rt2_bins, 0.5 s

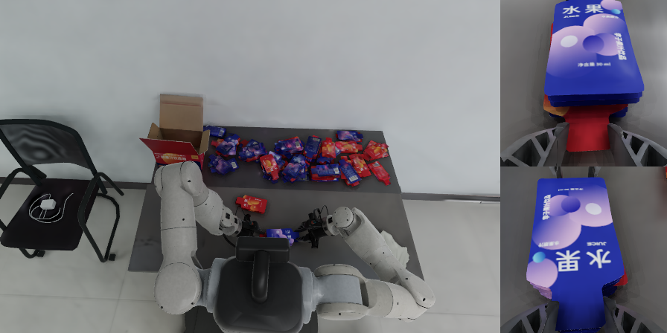R 299 -171 30, -1 68 -73, 100 2 0, 27. L 292 -16 23, 1 -68 -73, -100 -1 0, 27. Camera -161 28 1243, 56 1 -83, 3 -100 1

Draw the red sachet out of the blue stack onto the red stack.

0 128 128 132 128 128 128 203 128 166 129 128 128 128 203
